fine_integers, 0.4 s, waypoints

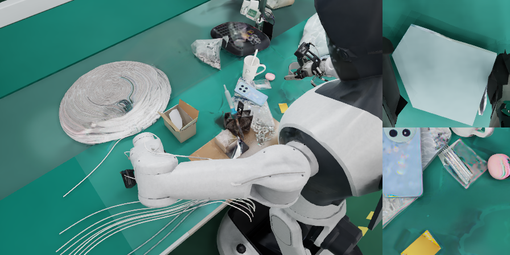R 363 -356 204, 81 19 -56, 26 -96 5, 120. L 407 390 11, 6 -2 -100, 97 -24 7, 65. Camera -81 568 1106, 44 -34 -83, -62 -78 0
36316,-35629,20422,-26807,-3941,-14290,12020,40700,38990,1101,24281,19088,641,6523

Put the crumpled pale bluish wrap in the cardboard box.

36316,-35629,20422,-26807,-3941,-14290,12020,43564,34562,14109,27942,14209,1774,2430
